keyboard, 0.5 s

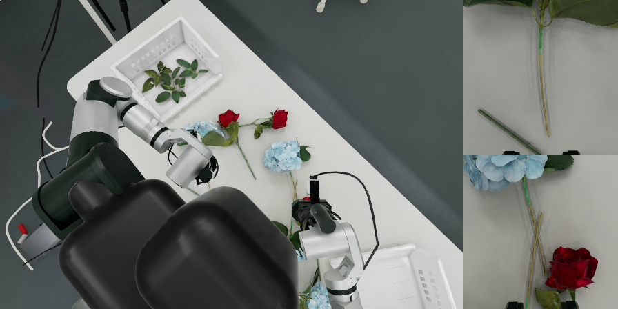R 246 850 -7, 8 93 35, 100 -9 0, 22. L -110 893 122, -2 100 10, 99 0 16, 24. Camera 1056, 0 98 18, 100 0 0

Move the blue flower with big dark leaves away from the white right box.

R> a12 s17 k3 e5 l1 x1 L> x1
